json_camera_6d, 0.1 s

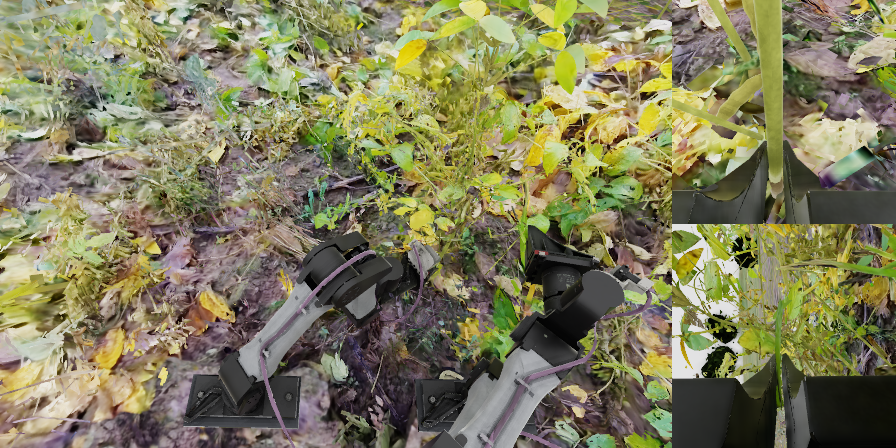R 369 15 733, 26 -75 61, 8 64 76, 3. L 245 109 995, 85 -37 37, 51 73 -46, 9. Camera 981, -2 -54 -84
{"right": {"position": [0.369, 0.015, 0.733], "rotation": [0.963, 0.149, -0.226, 0.080, 0.643, 0.762], "gripper": 0.003}, "left": {"position": [0.245, 0.109, 0.995], "rotation": [0.103, -0.580, -0.808, 0.514, 0.727, -0.456], "gripper": 0.009}}

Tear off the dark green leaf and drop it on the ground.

{"right": {"position": [0.379, 0.040, 0.740], "rotation": [0.969, 0.095, -0.229, 0.092, 0.718, 0.689], "gripper": 0.000}, "left": {"position": [0.245, 0.109, 0.995], "rotation": [0.103, -0.581, -0.807, 0.514, 0.726, -0.457], "gripper": 0.000}}
